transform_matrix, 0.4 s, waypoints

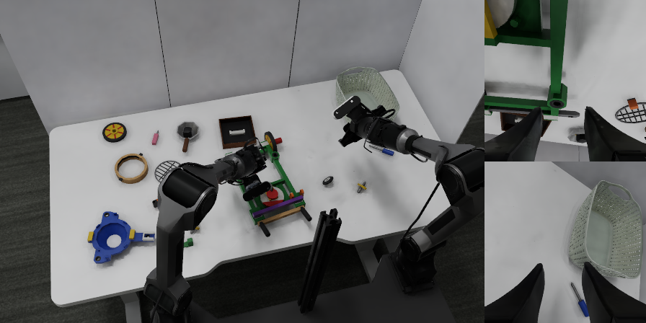R 373 -260 171, 72 -8 -69, 32 -84 43, 34. L 334 80 95, 48 7 -87, -25 97 -6, 37. Camera -433 230 1231, 57 -12 -81, -21 -98 0
right matrix: 0.615 0.324 0.719 0.373 0.534 -0.842 -0.077 -0.260 0.580 0.431 -0.691 0.171; gripper: 0.034
left matrix: -0.840 -0.249 0.481 0.334 -0.245 0.967 0.073 0.080 -0.483 -0.057 -0.874 0.095; gripper: 0.037

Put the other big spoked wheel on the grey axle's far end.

right matrix: 0.629 0.319 0.709 0.364 0.524 -0.848 -0.084 -0.206 0.574 0.424 -0.700 0.158; gripper: 0.035
left matrix: -0.798 -0.385 0.464 0.350 -0.417 0.908 0.036 0.105 -0.435 -0.165 -0.885 0.101; gripper: 0.043
